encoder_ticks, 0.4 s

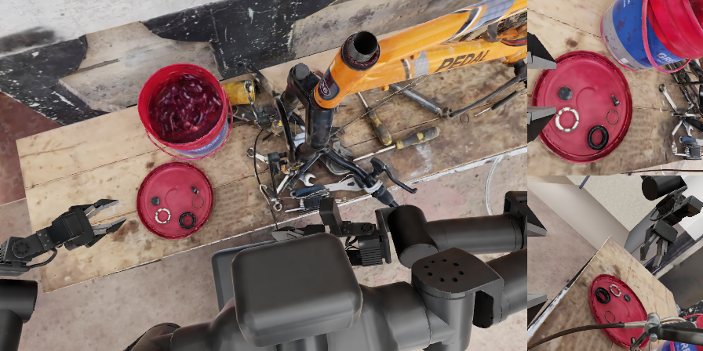R joints -34 -80 91 -158 -75 6 -8, 136 5 134, 15 93 -35, 70 -35 -62, 55. L joints 83 62 66 -124 32 -2 -57, 283 360 124, 29 -66 -69, -95 -24 -17, 37. Camera 165 24 969, 16 -3 -99, -19 -98 0
1657,1142,3081,255,1193,2113,1953,55,2989,2753,2797,637,2417,2030,1399,37

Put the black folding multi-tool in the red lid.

1610,1037,3084,331,1405,2079,2089,56,2989,2753,2797,637,2417,2030,1399,39
